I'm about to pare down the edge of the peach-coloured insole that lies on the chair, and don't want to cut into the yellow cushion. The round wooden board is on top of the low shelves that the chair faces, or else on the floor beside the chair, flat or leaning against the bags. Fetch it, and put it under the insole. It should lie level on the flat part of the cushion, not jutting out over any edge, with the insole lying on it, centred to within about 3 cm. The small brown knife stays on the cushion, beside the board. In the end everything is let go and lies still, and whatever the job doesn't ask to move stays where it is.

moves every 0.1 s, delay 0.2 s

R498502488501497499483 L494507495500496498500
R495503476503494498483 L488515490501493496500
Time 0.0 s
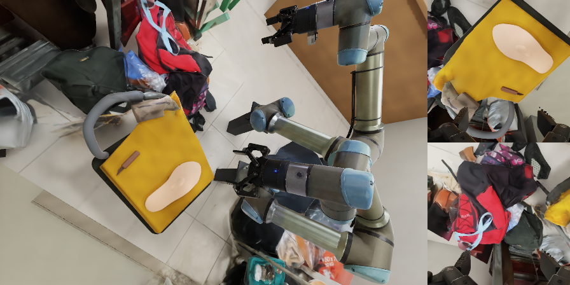C563 R603618378451586515471501404088 L570622255455588515472502404088

R491506455505489498484 L479528482501486493500
R489508445506487497500 L474535477501483492500
R490510436507484497500 L471539474501481491500
R491509436507484498500 L470539474502481490500
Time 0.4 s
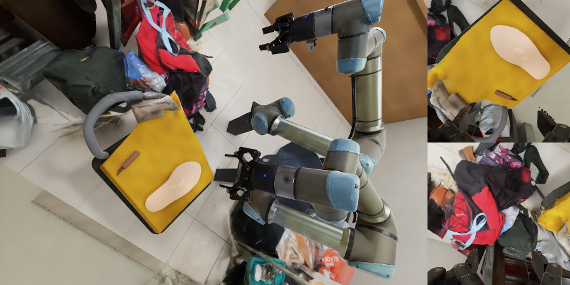C563 R601620365452586514483506402071 L564630249460591510486505401088

R495509436507483499500 L471539474502481490500
R496508436506484500500 L470538474502480490500
R500508436507483500500 L470537474501481491500
R502508436506483501500 L470537475501481491500
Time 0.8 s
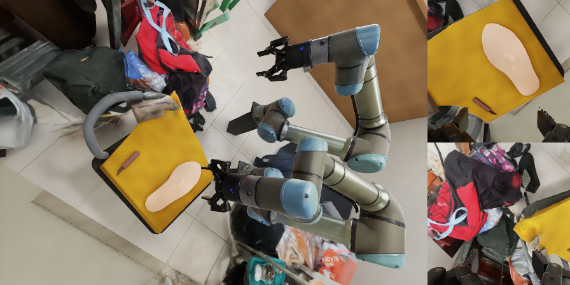C563 R600623341451586512504515401071 L554645239470595504511508401088

R507508436507482502500 L470538475501481491500
R509508437506483503500 L471538475502481491500
R514508437506482504500 L470538474502481490500
R517508438505482504500 L471538474502481490500
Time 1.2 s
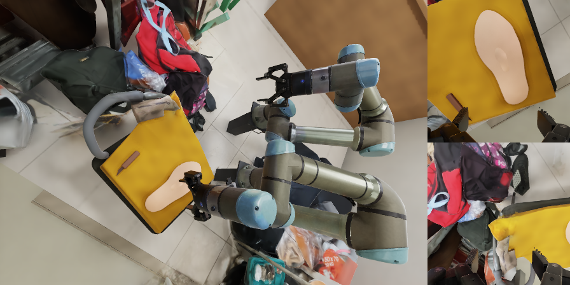C563 R603626318446584507525524406071 L543659230481598500536507407088

R521507439505481505500 L470539474501480490500
R524506440505481505500 L471540475501480491500
R528507442505480506500 L473546477501483492500
R531507443504479506500 L476551479502485492500
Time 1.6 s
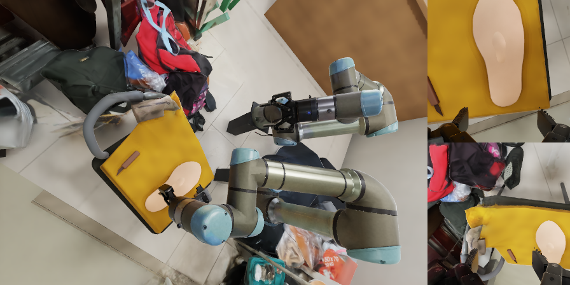C563 R610628296441580499544532416071 L533673220493600499558503419088

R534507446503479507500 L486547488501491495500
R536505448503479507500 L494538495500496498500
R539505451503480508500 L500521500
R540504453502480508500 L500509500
